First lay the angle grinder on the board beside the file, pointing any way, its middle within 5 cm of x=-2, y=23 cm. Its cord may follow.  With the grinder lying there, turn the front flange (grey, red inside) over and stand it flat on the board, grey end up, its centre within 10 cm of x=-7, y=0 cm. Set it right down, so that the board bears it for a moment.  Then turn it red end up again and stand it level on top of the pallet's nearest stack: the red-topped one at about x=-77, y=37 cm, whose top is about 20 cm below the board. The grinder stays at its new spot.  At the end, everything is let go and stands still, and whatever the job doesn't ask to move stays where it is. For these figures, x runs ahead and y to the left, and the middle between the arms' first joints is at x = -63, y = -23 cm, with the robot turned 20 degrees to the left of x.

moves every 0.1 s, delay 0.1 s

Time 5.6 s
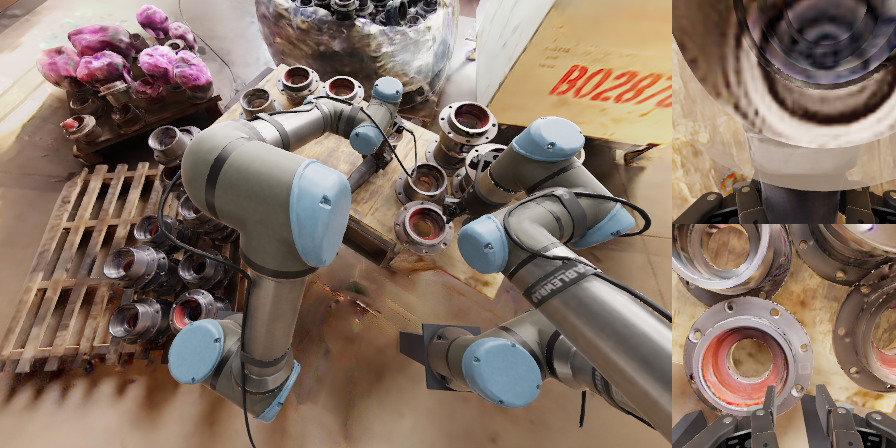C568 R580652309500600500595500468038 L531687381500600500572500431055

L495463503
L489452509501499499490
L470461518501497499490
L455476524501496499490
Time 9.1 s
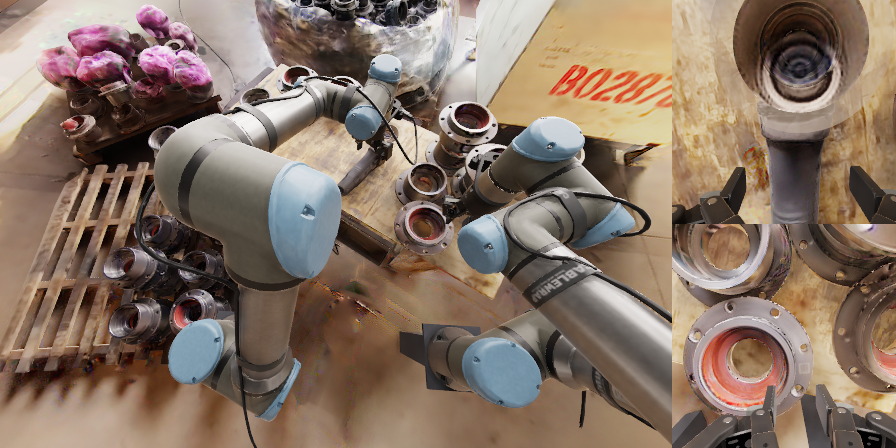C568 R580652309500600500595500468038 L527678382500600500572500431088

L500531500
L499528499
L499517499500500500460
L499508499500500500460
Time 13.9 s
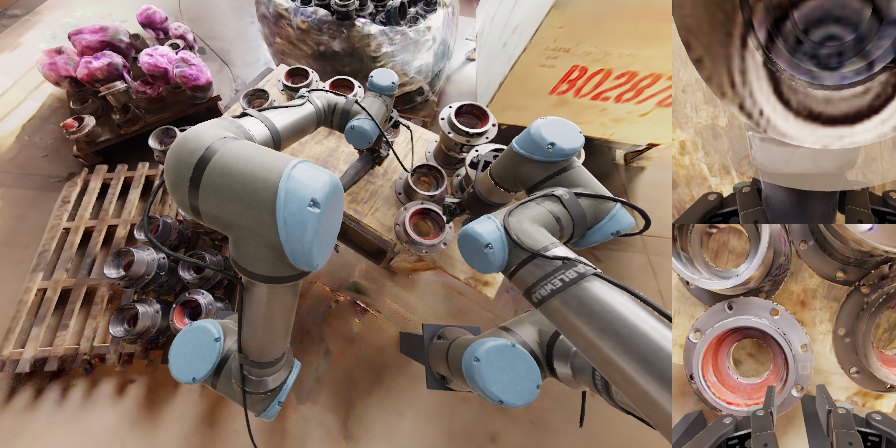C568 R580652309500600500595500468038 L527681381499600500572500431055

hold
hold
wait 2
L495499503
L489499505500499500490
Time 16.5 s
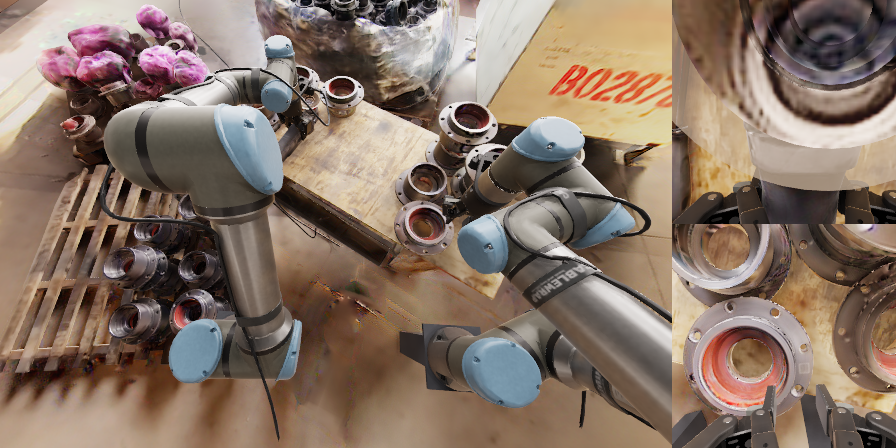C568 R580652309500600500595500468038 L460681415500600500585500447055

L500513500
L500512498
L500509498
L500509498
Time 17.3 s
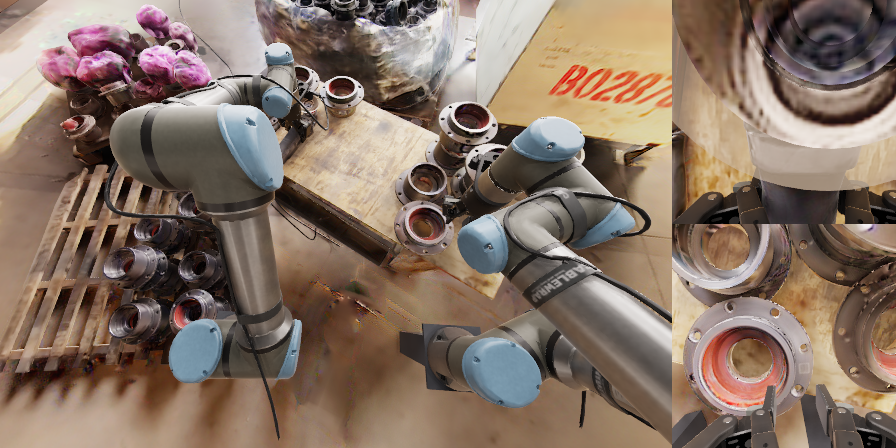C568 R580652309500600500595500468038 L460685416500600500585500448055

L500503499
L500503499
L500502499
L499502499
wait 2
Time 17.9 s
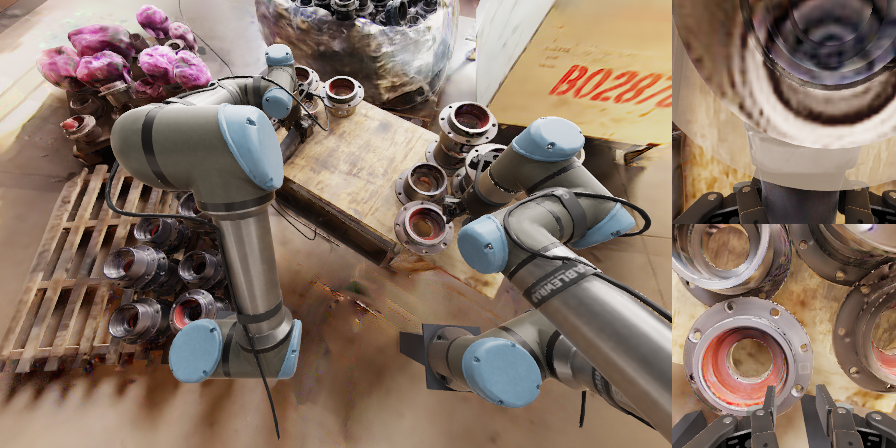C568 R580652309500600500595500468038 L460686415500600500585500448055

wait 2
L500501500
L500502500
L500503500
L500503500
L500503500
L500500500
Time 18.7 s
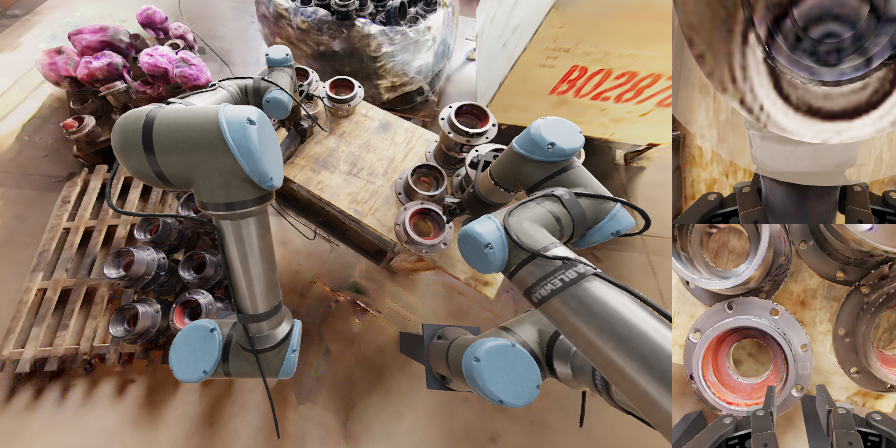C568 R580652309500600500595500468038 L460686416500600500585500448055

hold
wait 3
R500508504500494500500 L500500500500500500534
R500515508500489500500 L500500500500500500534
R501524512500484500500 L500500500500500500534
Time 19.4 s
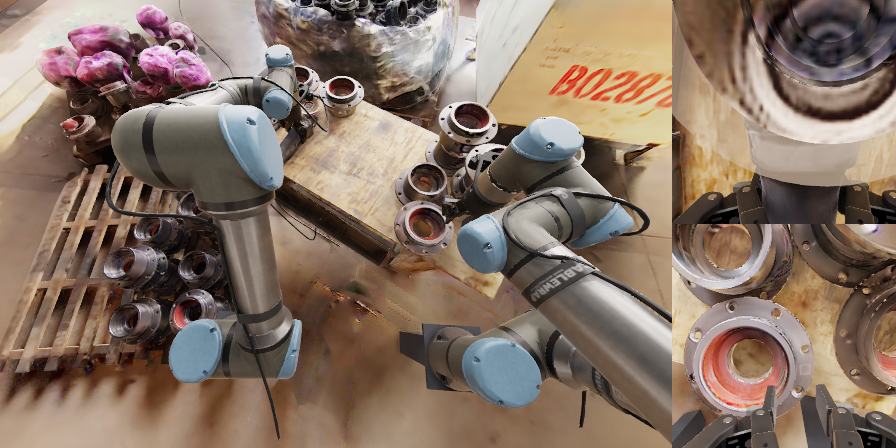C568 R580655311500600500597500474038 L460686416500600500585500448064

R502527513500483500500 L500500500500500500524
R502526510500485500500 L500487500500500500511
R501523507499489500500 L500473500
R501520503499495500500 L500451500
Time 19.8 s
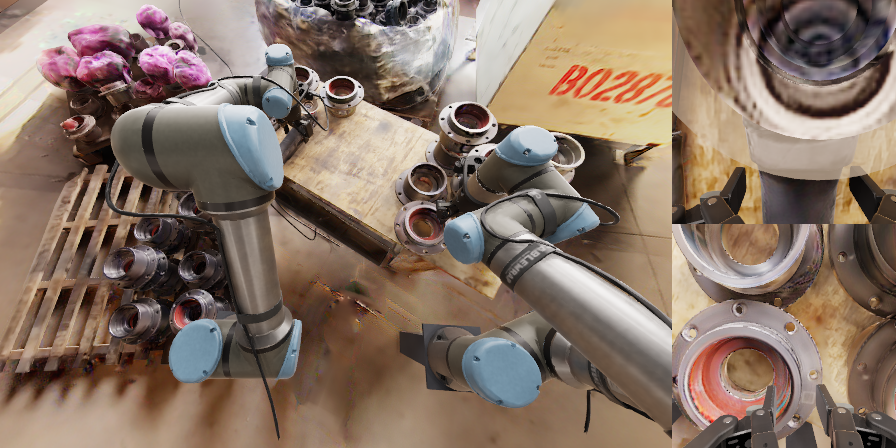C568 R580663314500600500600500492038 L460682416500600500585500448088

R501520501 L500440500
R501518499 L500433494500507500500
R500517499 L499434488500513500500
R500511500500500500462 L498438475500527500500
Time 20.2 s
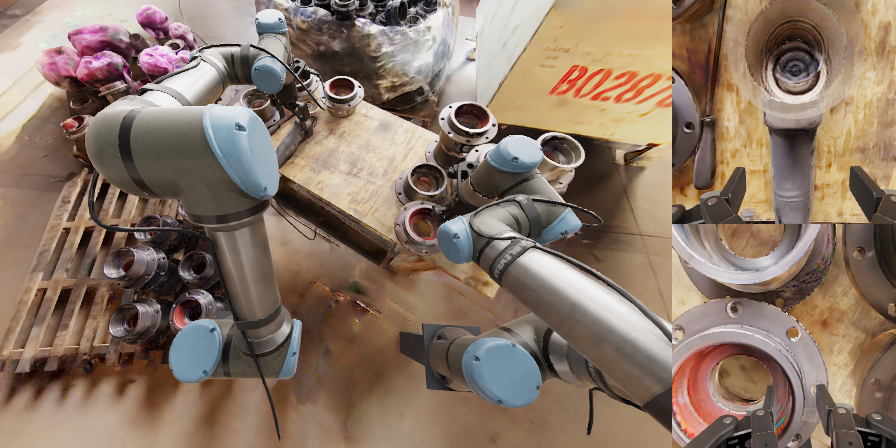C568 R580670315500600500600500494038 L460660414500600500581500441088

R500505500500500500462 L497443467501536500500
R500501500500500500462 L498453462500540500500
R500501499500500500479 L498460465500536500500
R500501499500500500486 L498472474500526500500
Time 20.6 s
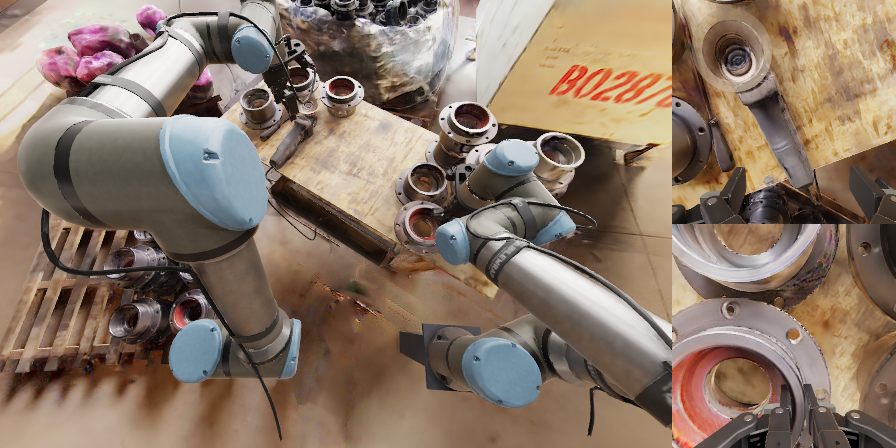C568 R580671315500600500600500494015 L459642402500600500547500412088

R500501500500500500486 L498479481500520500500
R499499500500500499486 L500490490500509500500
R498498500500500497490 L500496495500504500500
R497496499500500496490
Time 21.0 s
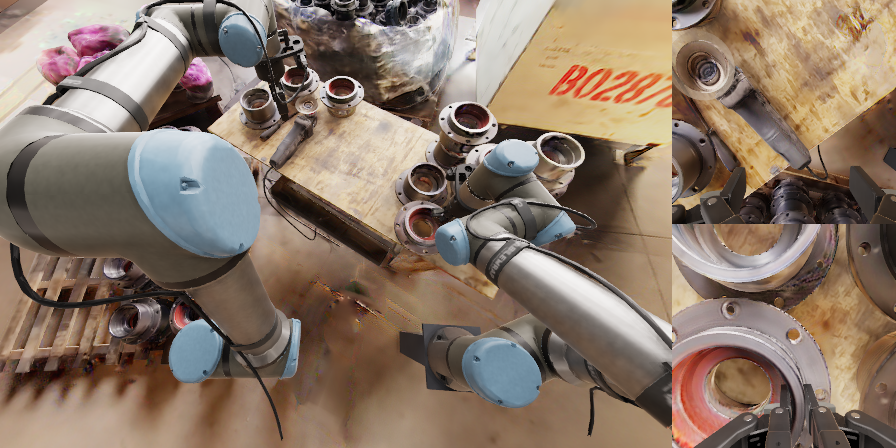C568 R580671315501600500600499494015 L458636397500600500532500405088

R496495500500500495490
R497496501
R498497502
R499499501
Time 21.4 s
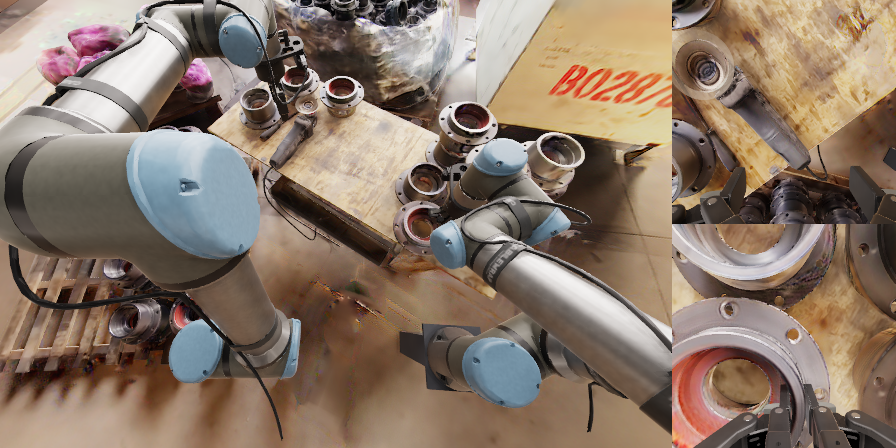C568 R579670314506600500600494494015 L458636397500600500532500405088

hold
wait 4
R498497501 L501490491502506499460
R497496501500500498490 L501479482504512498460
R494492501500500493490 L502464468508521497460
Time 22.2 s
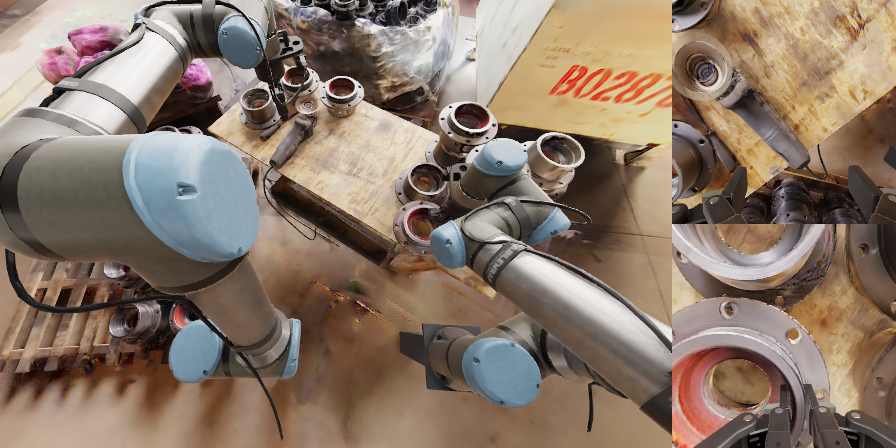C568 R579670314506600500600494494015 L458634395501600502528501404078

R491489502500500489490 L502457462510525497469
R487485502499500485490 L502450456512529496485
R484483502499500483490 L502448455512529496493
R482483502499500481490 L502446453513530495500
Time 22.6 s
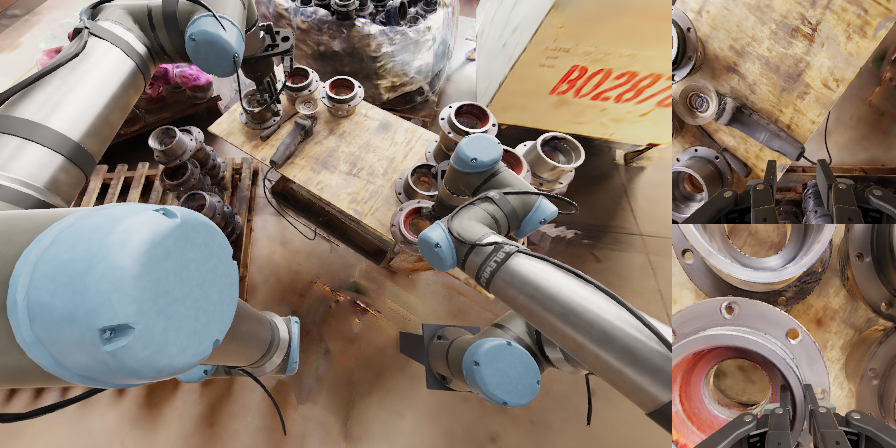C568 R575665315523597498597477494015 L459616379510598514492515401038

R482485502500500481490 L503446453513530496500
R481486502499500481490 L502447453512531496500
R480487502499500481490 L503447453512531496500
R479489502499500481490 L502447453512531495500
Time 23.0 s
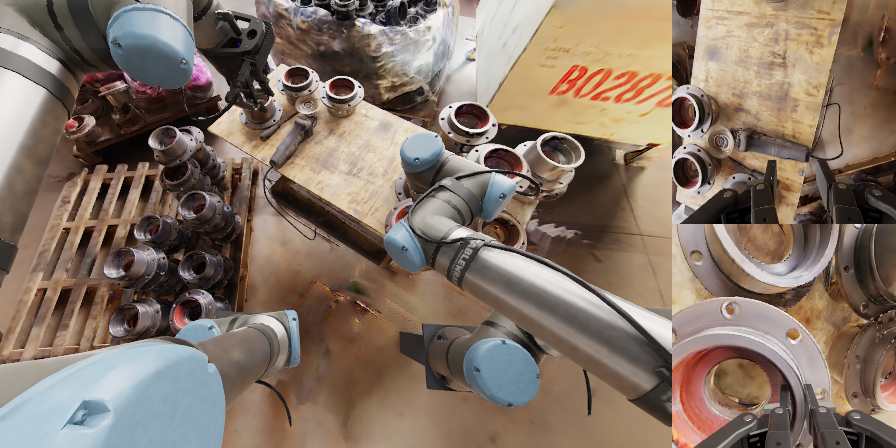C568 R568660315546589497589454494015 L460596362523595524457531415038

R479490502499500481490 L503447452512530495500
R479492502499500481490 L502451456511528496500
R479493502499500481490 L502453459511526497500
R480494501499500483490 L501463468509521497500
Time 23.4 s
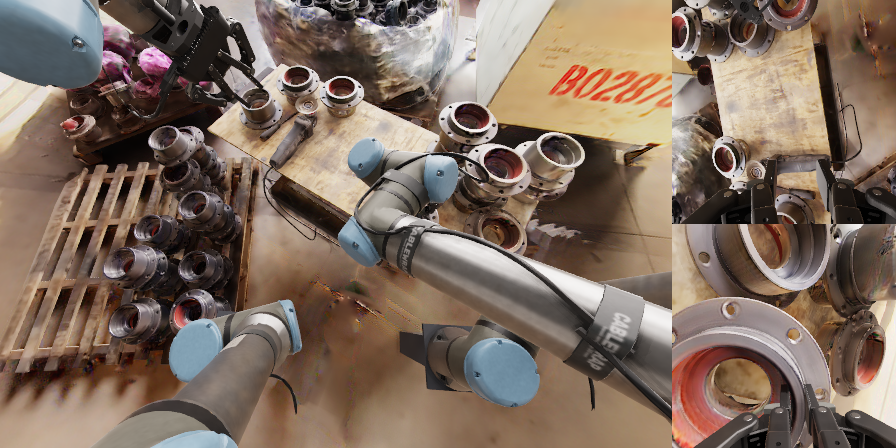C568 R561657316563577496577437495015 L460580347536590526435544438038

R481495501499500484490 L501470474507517498500
R484495501499500487490 L501484487504509499500
R487495501500499488490 L501493495502504500500
R491493501500499491490
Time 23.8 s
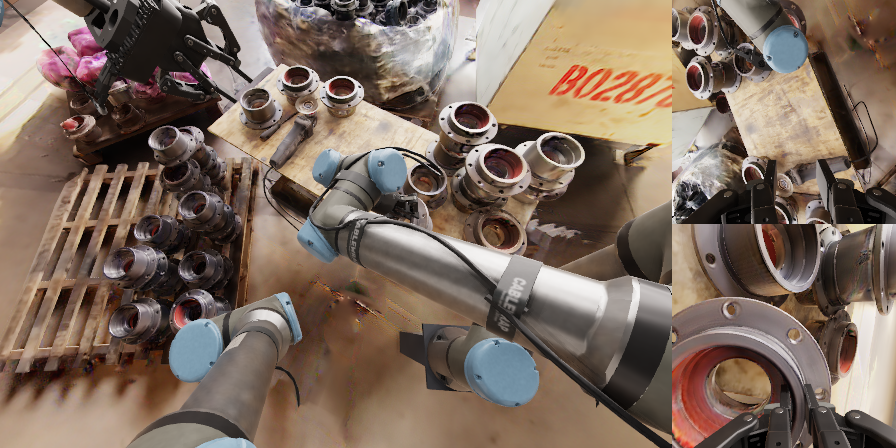C568 R554655316576564495564423496015 L461571339543587526426550455038

R493491502500499493490
R496490501499500496490
R498489501
R497489501
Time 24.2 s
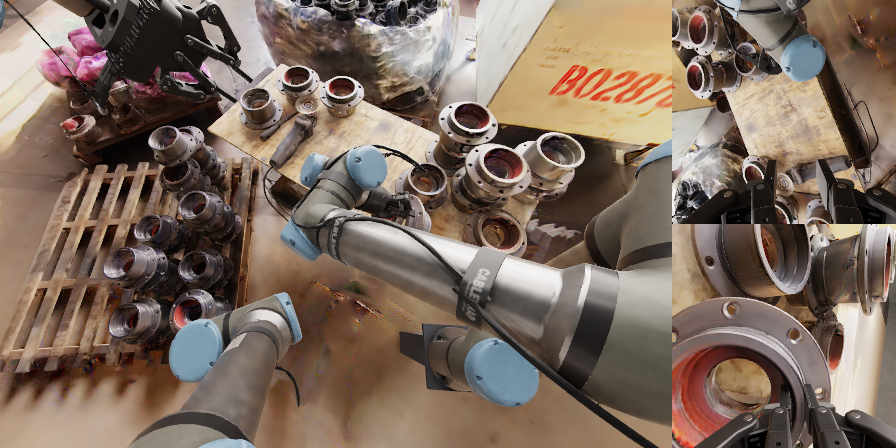C568 R551652316581558495558419496015 L461571339543587526426550455038

R496488501
R493488501
R492488500
R491489501
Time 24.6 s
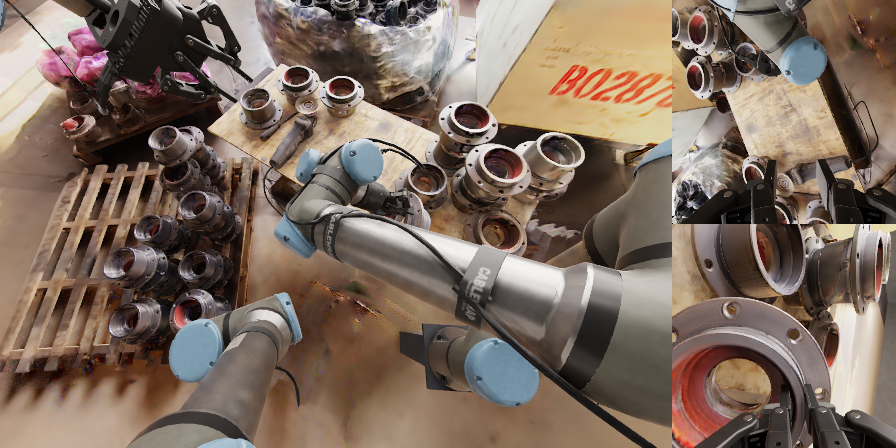C568 R549649317581558495558419496015 L461571339543587526426550455038

R492491500
R495493501
R496494500
R499496501
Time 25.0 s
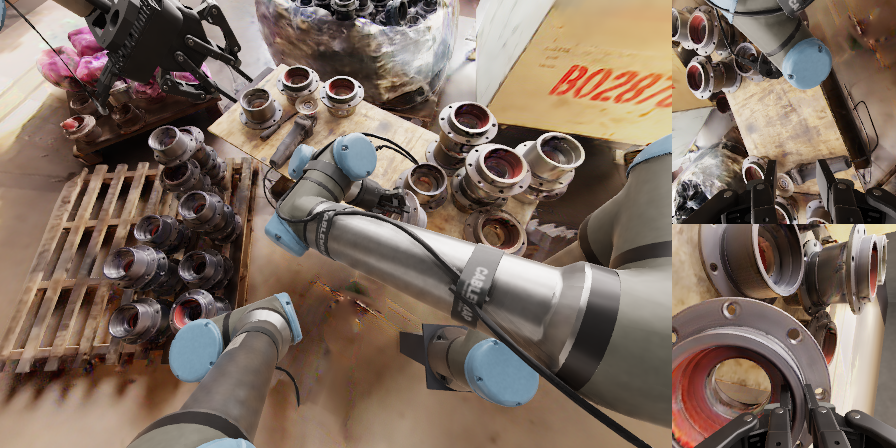C568 R546647317581558495558419496015 L461571339543587526426550455038

R500497500
R502498500
R502498500
R502498500
R502498500
R502498500
R502498500
R498498500
R495498500
R484498501
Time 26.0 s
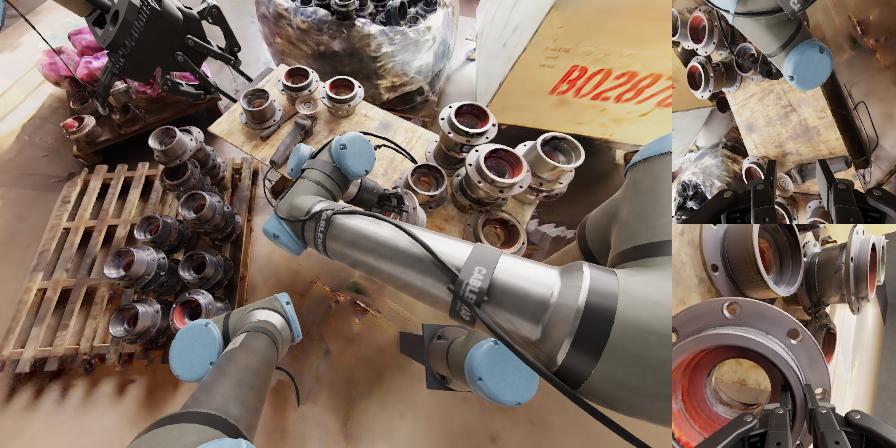C568 R545646317581558495558419496015 L461571339543587526426550455038

R476497502
R461497504501499499490
R455496505
R451497515500496499490
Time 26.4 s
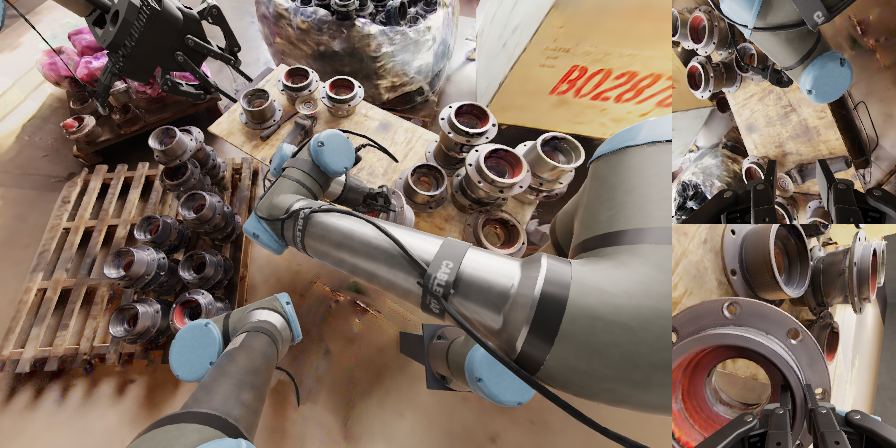C568 R535646318581558495558419496015 L461571339543587526426550455038

R455496523499493499490
R468497540500489499490
R480497550500487499490
R496497558500485499490
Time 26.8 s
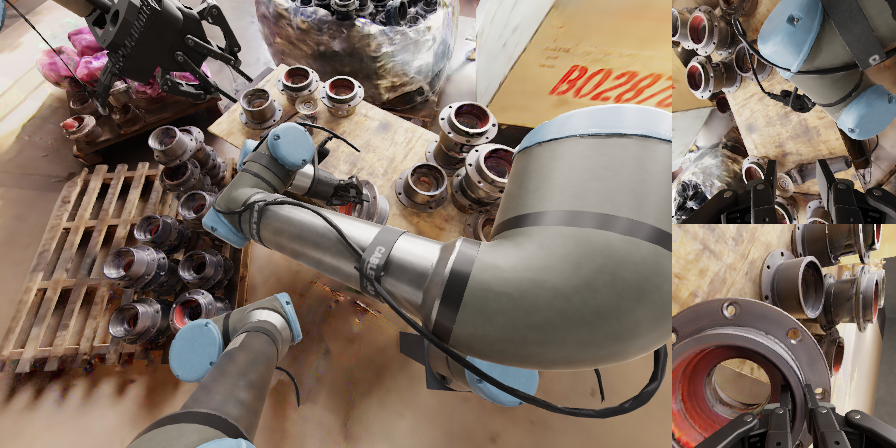C568 R519646330582558505557418503015 L461571339543587526426550455038

R500498558500485500490
R507498554500485500490
R507498553500485500490
R510497549500485499490
